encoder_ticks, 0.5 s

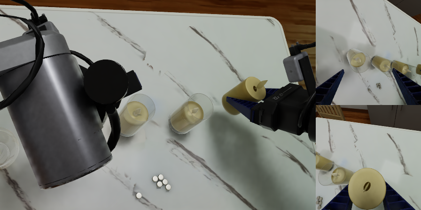R joints -1 -35 2 -110 -56 58 -106, 389 -211 93, 56 47 -69, 46 -86 -21, 48. L joints -39 53 -48 -125 44 74 -4, 353 90 137, 37 -27 -89, 32 -86 39, 103. Camera 151 199 716, 31 -34 -89, -11 -94 32
2040,1653,2076,792,1407,2706,843,48,1599,2648,1507,628,2546,2888,2008,103

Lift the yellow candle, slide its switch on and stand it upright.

1972,1652,2021,860,1200,2797,918,3,1645,2689,1615,636,2686,2812,1973,103
